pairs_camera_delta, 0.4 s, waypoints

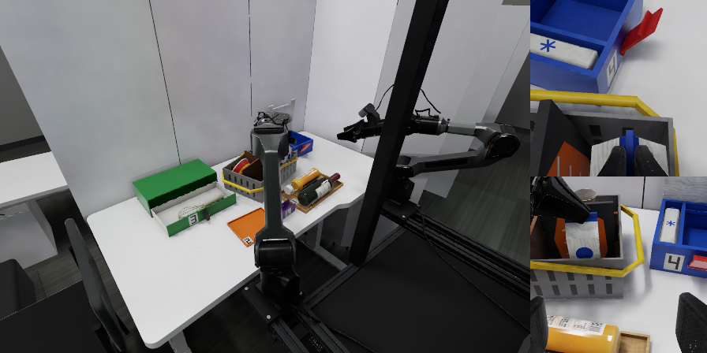R 301 -167 1018, -78 4 63, 55 -44 71, 65. L 83 -143 1137, 38 18 91, 87 26 -41, 4. Camera 662, 0 -84 -54

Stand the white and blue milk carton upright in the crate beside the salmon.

R: position x=+0 y=+0 z=+0 rotation rx=+0.0 ry=+0.0 rz=+0.0 grip=+1 | L: position x=+1 y=+18 z=+12 rotation rx=+0.1 ry=-0.2 rz=+0.0 grip=-4
